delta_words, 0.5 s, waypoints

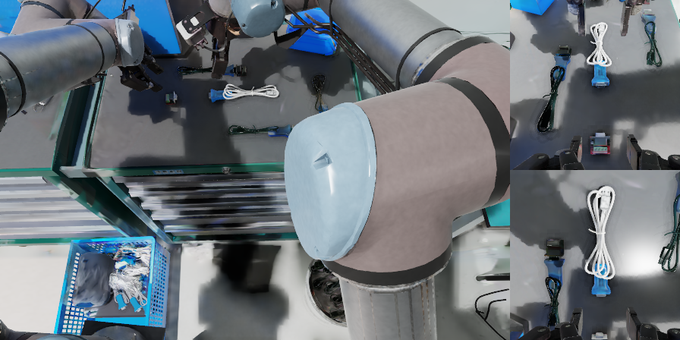R -114 633 582, -26 97 -1, 5 0 -100, 50. L -263 664 573, 47 88 3, 6 0 -100, 51. Camera 751, -3 90 44, 100 4 0

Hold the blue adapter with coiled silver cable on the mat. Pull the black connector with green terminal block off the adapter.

R right 0 tipaway 0 open 1 L up 4 away 1 tipaway 0 close 1
